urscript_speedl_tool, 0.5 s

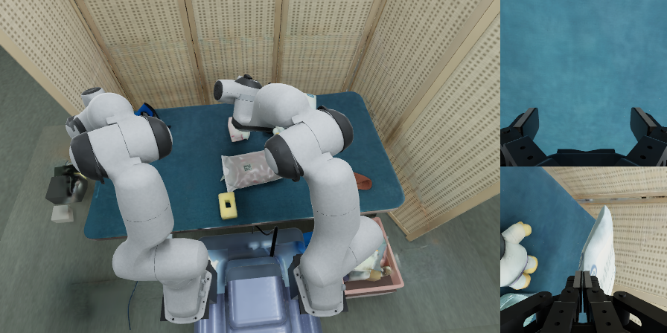R 94 876 873, 67 58 46, 47 -82 33, 1. L -552 988 631, 5 97 -24, 98 0 19, 85. Camera 1114, -1 86 51, 100 2 0

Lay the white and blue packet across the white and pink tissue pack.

speedl(in_tool([0.134, -0.167, -0.184, 0.00, 0.41, -0.28]), a=5) # right
rq_move(255) # right
speedl(in_tool([0.000, 0.000, 0.000, 0.00, 0.00, 0.00]), a=5) # left
rq_move(0) # left
